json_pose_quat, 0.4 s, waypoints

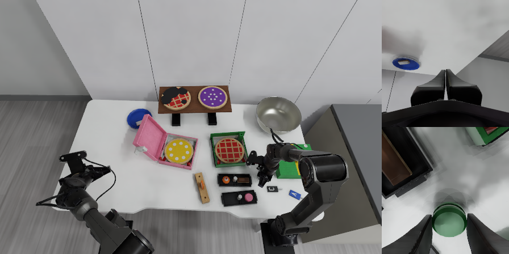R 228 -289 28, 1 0 -100, 85 -53 1, 33. L 194 400 201, 62 18 -77, -28 96 0, 0. Camera -131 37 982, 54 -1 -84, -1 -100 0
{"right": {"position": [0.228, -0.289, 0.028], "rotation": [0.002, 0.874, 0.487, 0.007], "gripper": 0.033}, "left": {"position": [0.194, 0.400, 0.201], "rotation": [0.339, -0.131, 0.930, 0.050], "gripper": 0.000}}

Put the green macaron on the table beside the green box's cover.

{"right": {"position": [0.223, -0.289, 0.019], "rotation": [-0.001, 0.873, 0.488, -0.007], "gripper": 0.029}, "left": {"position": [0.194, 0.400, 0.200]}}
